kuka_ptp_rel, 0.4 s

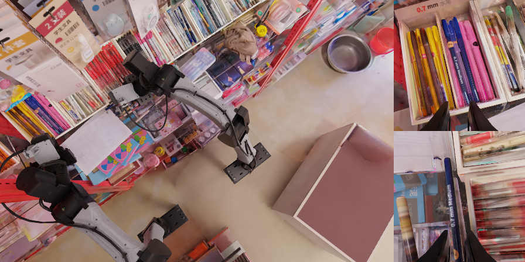R joints 22 116 124 -57 -24 -62, 453 30 33, 40 60 -69, 89 -9 44, 15. L joints 16 79 79 -22 20 19, 428 297 100, 93 -8 -36, -15 -97 -19, 18. Camera 62 7 802, 18 -13 -98, -59 -81 0

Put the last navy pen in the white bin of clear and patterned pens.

R: PTP_REL {A1 -0.34, A2 1.63, A3 0.67, A4 0.05, A5 -0.59, A6 -0.10}
R: GRIP(16.5)
L: GRIP(17.4)
